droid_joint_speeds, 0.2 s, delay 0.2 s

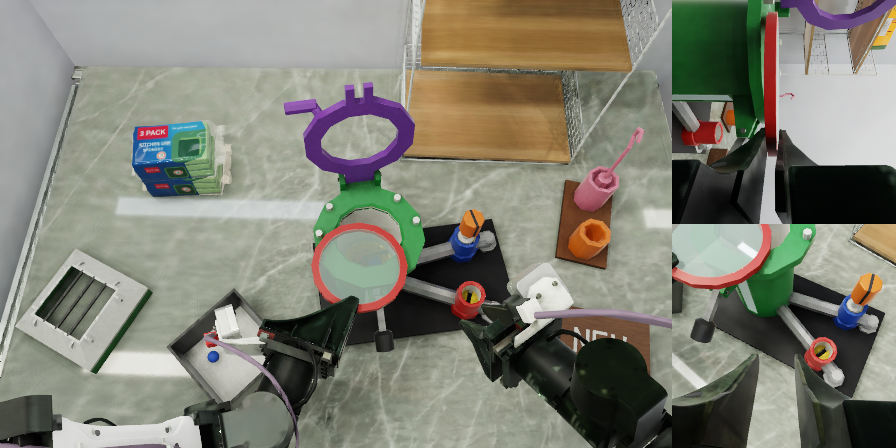R joints 37 31 31 -20 0 0, 203 -149 201, 75 57 -34, 61 -79 0, 29. L joints -74 81 18 59 -56 -92, 217 15 178, 96 -28 -4, 3 -3 100, 8. Camera 6 -4 869, 43 5 -90, 5 -100 -3

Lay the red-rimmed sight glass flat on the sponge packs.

[0.00, 0.00, 0.00, 0.00, 0.00, 0.00, 0.65, 0.00, 0.04, -0.01, 0.08, -0.01, -0.02, 1.00]
